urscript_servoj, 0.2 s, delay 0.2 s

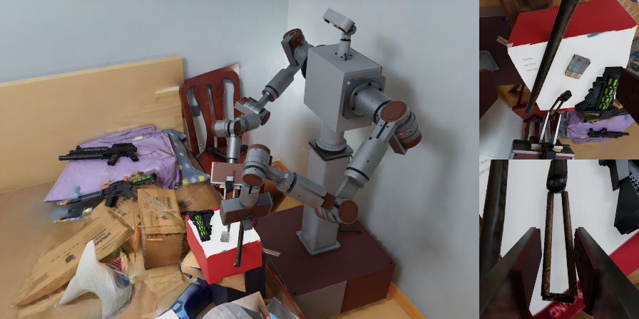R joints 154 -115 -118 -42 31 70 -23, 559 205 473, 30 57 -76, 88 -47 -1, 22. L joints -143 -66 115 -79 -63 112 -116, 587 424 566, -2 -37 -93, 100 -7 1, 84. Camera 951 1417 1552, -28 -78 -56, -94 34 0
servoj([2.6864, -2.0037, -2.0555, -0.7362, 0.5494, 1.2281, -0.4041]) # right
rq_move(188) # right
servoj([-2.5011, -1.1583, 2.0030, -1.3809, -1.0946, 1.9612, -2.0315]) # left
rq_move(1) # left

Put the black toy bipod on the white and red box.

servoj([2.6767, -2.0026, -2.0593, -0.7297, 0.5497, 1.2157, -0.4090]) # right
rq_move(143) # right
servoj([-2.4989, -1.1619, 2.0036, -1.3818, -1.0960, 1.9600, -2.0316]) # left
rq_move(0) # left
